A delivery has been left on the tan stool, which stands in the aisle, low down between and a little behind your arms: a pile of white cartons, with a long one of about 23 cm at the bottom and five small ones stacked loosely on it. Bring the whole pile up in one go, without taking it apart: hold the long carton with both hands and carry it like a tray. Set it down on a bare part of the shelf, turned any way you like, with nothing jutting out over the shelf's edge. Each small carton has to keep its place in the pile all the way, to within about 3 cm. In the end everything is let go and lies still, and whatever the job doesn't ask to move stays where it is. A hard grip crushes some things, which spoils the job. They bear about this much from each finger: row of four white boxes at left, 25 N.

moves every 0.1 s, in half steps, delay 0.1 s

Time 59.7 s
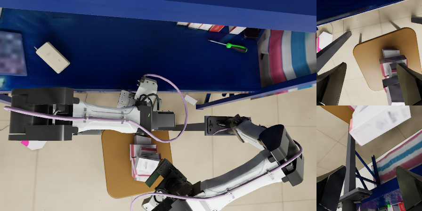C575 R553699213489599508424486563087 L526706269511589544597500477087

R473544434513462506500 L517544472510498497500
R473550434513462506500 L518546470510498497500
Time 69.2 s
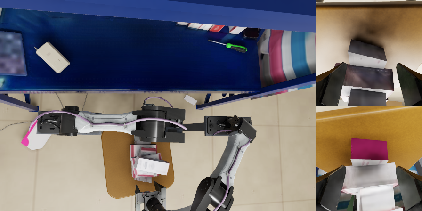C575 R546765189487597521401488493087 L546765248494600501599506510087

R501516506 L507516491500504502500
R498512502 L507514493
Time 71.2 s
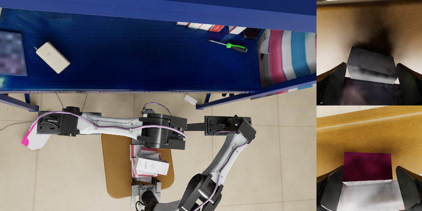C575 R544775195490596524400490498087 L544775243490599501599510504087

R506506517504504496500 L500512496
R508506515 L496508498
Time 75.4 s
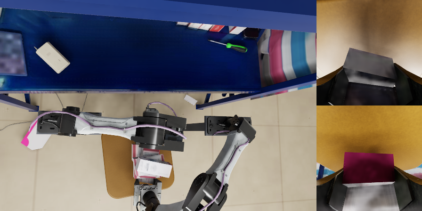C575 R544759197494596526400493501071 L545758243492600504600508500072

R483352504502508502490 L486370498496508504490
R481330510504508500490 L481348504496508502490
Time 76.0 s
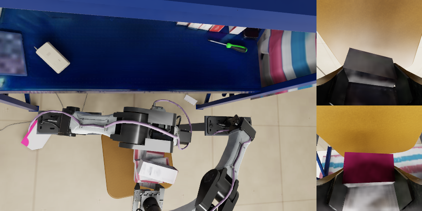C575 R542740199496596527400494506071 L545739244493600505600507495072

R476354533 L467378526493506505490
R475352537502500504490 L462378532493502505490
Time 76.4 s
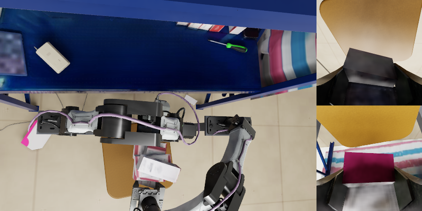C575 R539726204498596527401495510071 L543725250494600505599507492072

R474360553502494504490 L454390549495498505490
R473362559499490506490 L449396556495496507490
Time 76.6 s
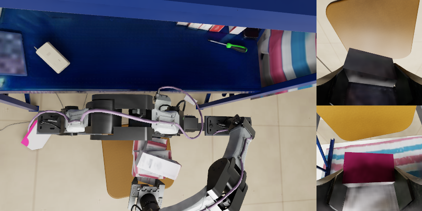C575 R535717210498596527401495511071 L541716256494600504599507490072

R474364567499488506490 L450398567495494505490
R474366582502488504490 L450398581497492506490
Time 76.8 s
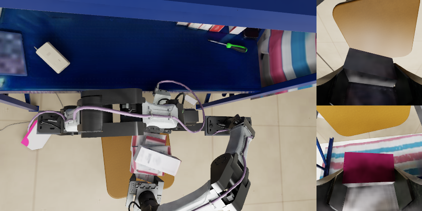C575 R533714213497596526401494512071 L539713258493600503599507490071

R479370590504486502490 L449400589500490504490
R484384583504484502490 L454412581502490502490
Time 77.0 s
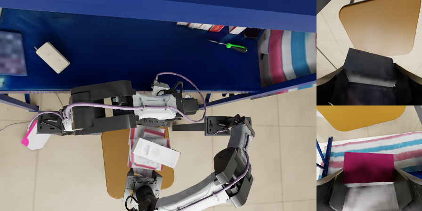C575 R530706221497597526401494513071 L536706267492600501599508489071

R487398581506482503490 L454424581502486502490
R486404583506480503490 L454428583502486502490
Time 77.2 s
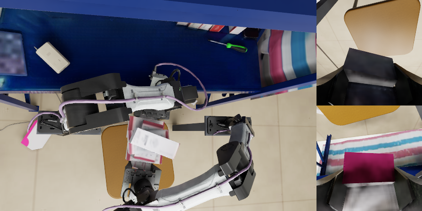C575 R529704226497597525401494512071 L534704271492600501599508489071

R486408583506480503490 L454430583504486502490
R484412583504478502490 L454434585504484502490
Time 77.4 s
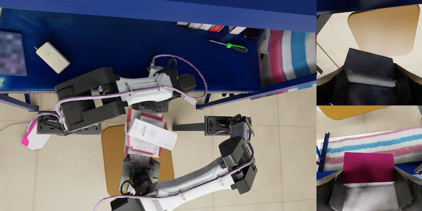C575 R526700234497597525401494512071 L532700279492600500599508490071

R483414581504478504490 L452436587506484503490
R481418578504476504490 L452440587508482503490
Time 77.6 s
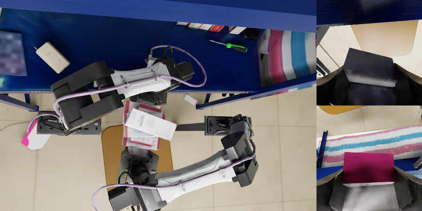C575 R525699238497597525401494511071 L530699284492600499599508491071

R479424580505476507490 L450444587508482503490
R477428580505476509490 L447448588509482505490
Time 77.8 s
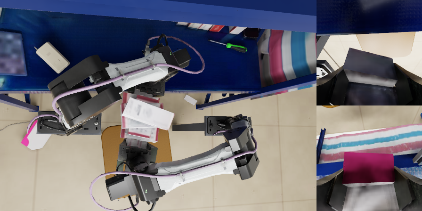C575 R523696247497597525401495509071 L527696292493600499600507493071

R473430577505476511490 L448452587509482505490
R467434577503476512490 L446458586509482507490
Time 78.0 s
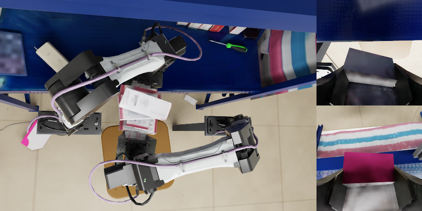C575 R522695252498597526400496506071 L525695297494600500600506496071

R461438576500476516490 L442466586507484509490
R459440574500478518490 L442470584507484511490
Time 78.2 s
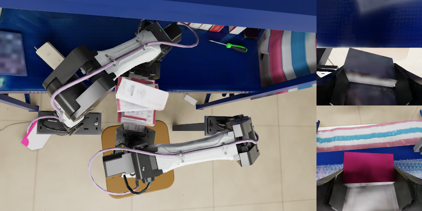C575 R520694260497597526400496504071 L522694306494600500600506498071

R457442576502478518490 L442472584507484511490
R453442575502478520490 L442472584507484511490
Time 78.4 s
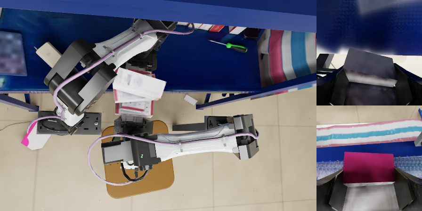C575 R519694265497597526400496502071 L520694311494600500600506500071

R453440571502476520490 L442474580505484511490
R453442575502476520490 L442476582505482511490
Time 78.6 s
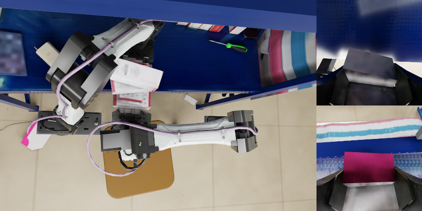C575 R517694272496597525400495500071 L517694318493600500600507502071

R453442577504476521490 L442476582505482511490
R451442575504476521490 L444476580507484511490
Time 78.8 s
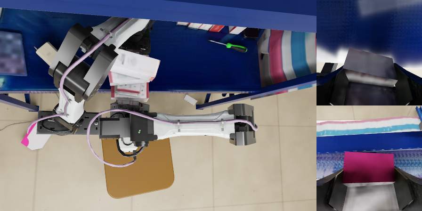C575 R516695279495597525400495497071 L514694324493600499600507505071

R451444577506478521490 L444478580507484511490
R450446581506478521490 L444478582507484511490
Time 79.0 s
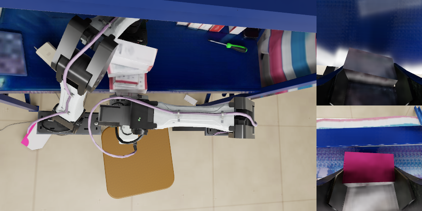C575 R515695285494597524400495494071 L512694330493600499599507508071

R446446582508480521490 L444480582507486511490
R444456584508480521490 L444488584507488511490
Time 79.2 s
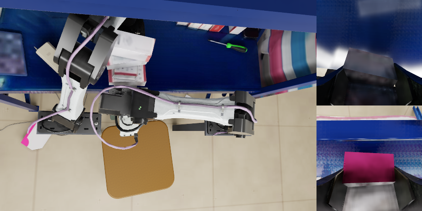C575 R514695291493597523401495491071 L510695337493600498599508511071

R442464586510482521490 L444496582507488511490
R442468582510482521490 L445500578507488511490
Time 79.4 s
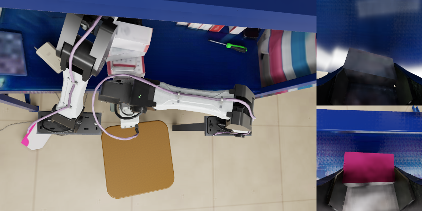C575 R513696298493597522401495488071 L508697343493600498599508514071

R442480568512484521490 L450512565507490511490
R446486552512486521490 L454516549507492511490
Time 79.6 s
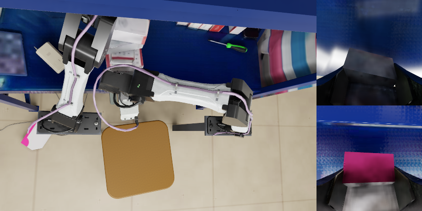C575 R512700304492597521401495485071 L505701349492600497598508516071

R447486540512490521490 L460516536507494511490
R454486529512492520490 L469510527509496509490
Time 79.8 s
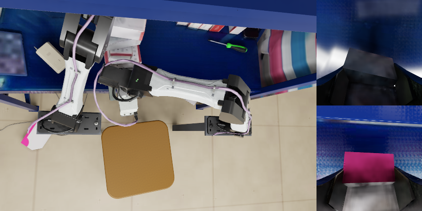C575 R511702305491598520401494485071 L504703350492600496598509517071

R459484525514492520490 L473502523509498509490
R463480522514492518490 L478496520511496507490
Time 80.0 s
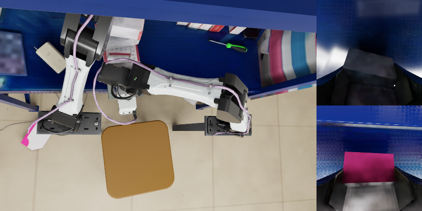C575 R511705306490598520401493485071 L503706351491600496598509517071

R464480518514492518490 L478494516509496507490
R464480516514492516490 L478494514509498505490
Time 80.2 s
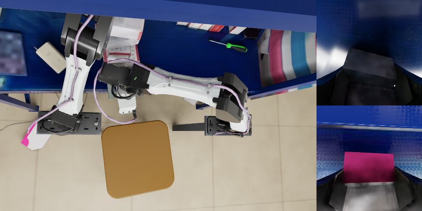C575 R511706307490597521401493484071 L503707352490600498598510517071

R464478512512492516490 L479492510507498505490
R465478510512494516490 L479492508505498505490
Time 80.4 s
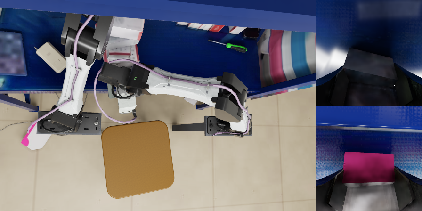C575 R511707307490597521402493484071 L503707352490600498598510517071

R467480510510494515490 L479494508505498505490
R467486510510494515490 L479496508505498505490
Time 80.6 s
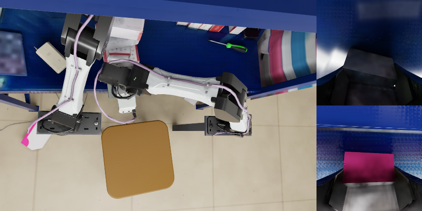C575 R511707307489597521402493484071 L503707352490599498598510517071

R467484510510494515490 L481496506505498505490
R467480508510492515490 L481494506505498505490
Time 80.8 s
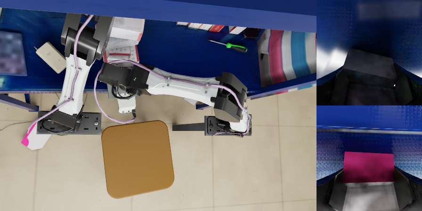C575 R511708308489597522402492484071 L503707353490599498598510517071

R467480508510492515490 L481494506505498505490
R467480508510494515490 L481494506505498505490
R467480508510494515490 L481494506505498505490
R467480508510494515490 L481494506505498505490
R467480508510494515490 L481494506505498505490
R467480508510494515490 L481494504504498504490
R469480510510494515490 L481494504504498504490
R475476509509494513516 L483490504504498504516
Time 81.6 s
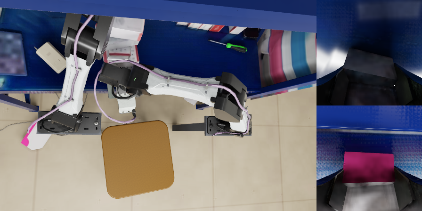C575 R511708308489597522402492484071 L503707353490599499598510517072

R479472508507496511516 L487488505504498502516
R484466498505496507514 L491478507506498503514
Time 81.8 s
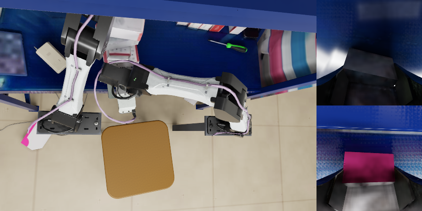C575 R510708308488597522402492483085 L503707353490599499598510517085

R497460488500500502500 L497470506
R503440474500502500500 L499448508510500501500
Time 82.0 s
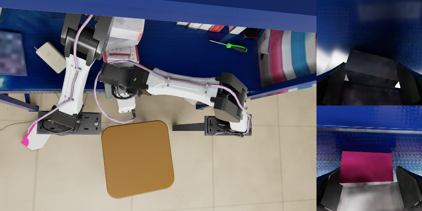C575 R510708308488597523402492483086 L502707353489599499598511517086

R508420463498502500500 L502426514514500500500
R504392448 L502400520520500500500
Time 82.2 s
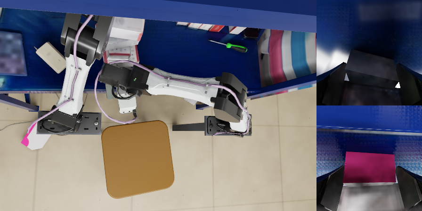C575 R512707306492597521402495483086 L502707354489599500598511517086

R503370442501502508500 L499374526526500501500
R500362446503504510500 L495368522528498503500
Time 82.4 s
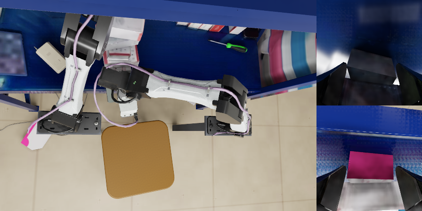C575 R512702302493598521402496482086 L502702356489599505598510518086

R504366452503504510500 L492376515524498503500
R505400470503506508500 L494408503516498504500
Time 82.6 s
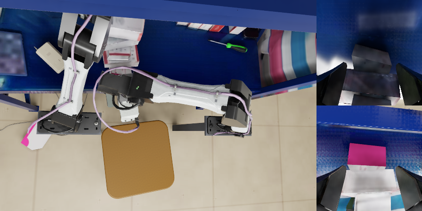C575 R511694298490597521402494482086 L502694359489599512598509519086

R510430483501506506500 L495438495508498503500
R509448493502506504500 L495456489
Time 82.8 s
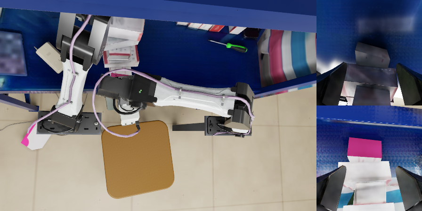C575 R512692296492597521402495483086 L502691360488598514598509519086

R502450496503504506500 L497458490
R498448498503502508500 L499458492
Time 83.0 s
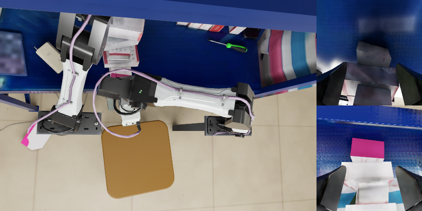C575 R513692296493598521402496483086 L502691359488598514598510519086

R496450498503502510500 L501458494
R494450497503502510500 L501458494
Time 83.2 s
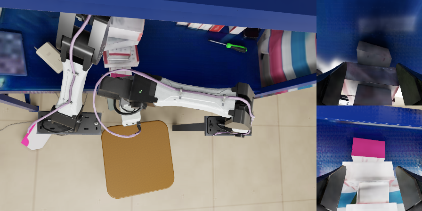C575 R513692296493598521401496483086 L501691359487598513598510519086

R494450497503502510500 L501458494506498501500
R494450497503502510500 L500458496506498501500
R494450497503502510500 L500458496506498499500
R494450497503502510500 L503458494506498499500
R494454497503502510500 L503458494506498499500
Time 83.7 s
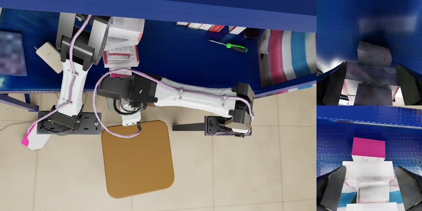C575 R513690296492597521401496483086 L501691359487598513598510519086

R494462497501502508500 L503458494506498499500
R496480496 L502458496506498499500
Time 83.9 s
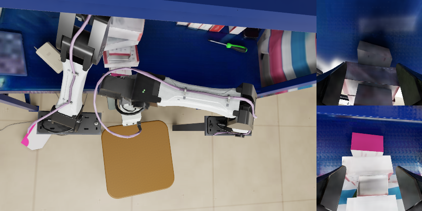C575 R512686296489597522402493484086 L501691359487598513598510519086

R498496496 L502458496506498499500
R500502496 L502460496506498499500
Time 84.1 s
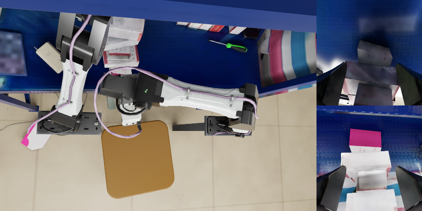C575 R512685296489597522402492484086 L501691359487598513598510519086

R500502496 L502464496506498499500
R498502496 L502466496
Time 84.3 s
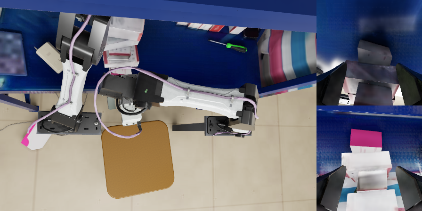C575 R512685296489597522402492484086 L501690359487598513598510519086

R498502496 L502466498
R498502496 L502466498
R498502496 L502466498
R498502496 L500466498
R498502496 L502466498
L502466498
L502466498506498499500
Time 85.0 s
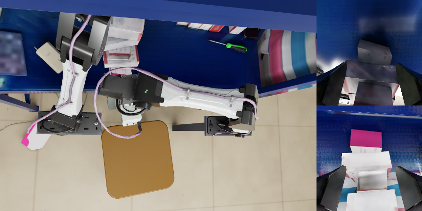C575 R512685296489597522402492484086 L501690359487598513598510519086

L502468498
L502466498
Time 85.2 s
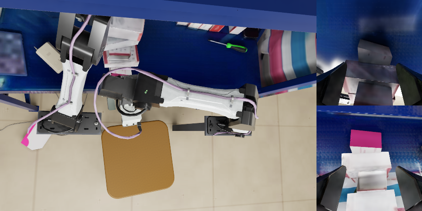C575 R512685296489597522402492484086 L501690359487598513598510519086

L502468498
L502466498
L502466498506498499500
L502468498
L502468498
L502468498506498499500
L502468498
L502466498
L502470498
